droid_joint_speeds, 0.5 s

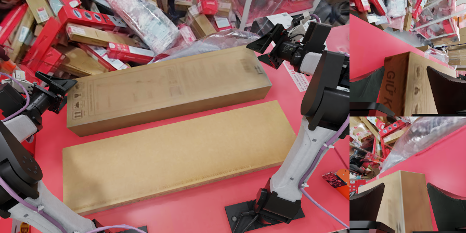R joints -32 125 81 10 -49 29, 510 -375 81, 86 35 -36, -7 -62 -78, 87. L joints 24 120 71 19 43 -35, 513 307 80, 86 -36 -37, 7 -63 77, 87. Camera 5 -4 701, 45 -4 -89, -21 -98 -6

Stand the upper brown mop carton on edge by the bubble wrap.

[0.00, 0.00, 0.00, 0.00, 0.00, 0.00, 0.00, 0.00, 0.00, -0.01, 0.01, 0.00, 0.00, 0.00]
